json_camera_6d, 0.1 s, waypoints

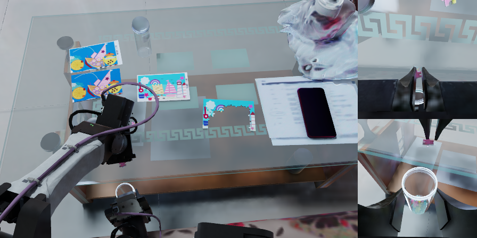R -141 210 838, -33 -75 57, 94 -31 13, 51. L -153 102 835, -4 10 99, 99 -14 5, 10. Camera 794, -1 -49 -87
{"right": {"position": [-0.141, 0.210, 0.838], "rotation": [-0.075, -0.584, -0.808, 0.942, -0.307, 0.134], "gripper": 0.051}, "left": {"position": [-0.153, 0.102, 0.835], "rotation": [-0.142, -0.985, 0.098, 0.989, -0.137, 0.050], "gripper": 0.010}}

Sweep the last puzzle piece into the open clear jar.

{"right": {"position": [-0.140, 0.211, 0.838], "rotation": [-0.076, -0.584, -0.808, 0.943, -0.306, 0.133], "gripper": 0.039}, "left": {"position": [-0.153, 0.144, 0.818], "rotation": [-0.147, -0.975, 0.165, 0.987, -0.135, 0.087], "gripper": 0.010}}
